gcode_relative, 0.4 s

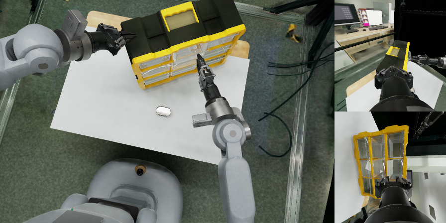R 583 -169 247, 86 43 -26, 23 11 97, 29. L 574 45 346, 58 -50 -64, -65 -76 0, 6. Camera 239 -124 1014, 18 3 -98, 20 -98 1

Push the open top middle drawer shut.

T1 G91 G1 X8.4 Y4.9 Z0.0 A0.0 B0.0 C0.0 S28.3
T2 G91 G1 X3.5 Y-3.9 Z-1.2 A0.0 B0.0 C0.0 S4.5
